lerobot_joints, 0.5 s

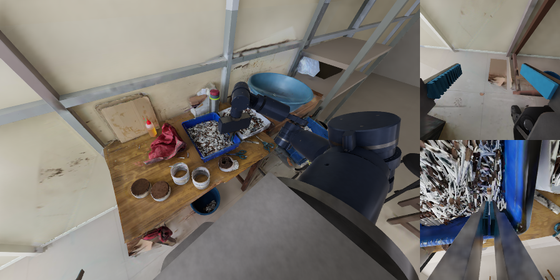R joints 145 -54 43 94 62 -109 -118, 464 -473 67, 0 0 -100, -34 -94 0, 3. L joints -49 -92 104 -120 24 36 -19, 414 424 -108, 72 -1 -69, 0 -100 1, 92. Torso joints 557. Base. Head -38 50. Camera 139 -50 656, 51 -41 -76, -62 -78 1
{"right_j1.pos": 144.8, "right_j2.pos": -53.5, "right_j3.pos": 42.6, "right_j4.pos": 94.1, "right_j5.pos": 61.9, "right_j6.pos": -109.4, "right_j7.pos": -118.1, "right_grip.pos": 3, "left_j1.pos": -49.5, "left_j2.pos": -92.4, "left_j3.pos": 104.2, "left_j4.pos": -119.8, "left_j5.pos": 24.2, "left_j6.pos": 35.7, "left_j7.pos": -19.1, "left_grip.pos": 100, "t1.pos": 556.8, "forward.pos": 0.0, "left.pos": 0.0, "turn_left.pos": 0.0, "pan.pos": -38.0, "tilt.pos": 49.9}

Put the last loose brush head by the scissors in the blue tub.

{"right_j1.pos": 144.8, "right_j2.pos": -55.0, "right_j3.pos": 41.3, "right_j4.pos": 91.4, "right_j5.pos": 60.7, "right_j6.pos": -107.6, "right_j7.pos": -118.9, "right_grip.pos": 17, "left_j1.pos": -49.5, "left_j2.pos": -92.4, "left_j3.pos": 104.2, "left_j4.pos": -119.8, "left_j5.pos": 24.2, "left_j6.pos": 35.7, "left_j7.pos": -19.1, "left_grip.pos": 100, "t1.pos": 556.8, "forward.pos": 0.0, "left.pos": 0.0, "turn_left.pos": 0.0, "pan.pos": -37.9, "tilt.pos": 49.9}
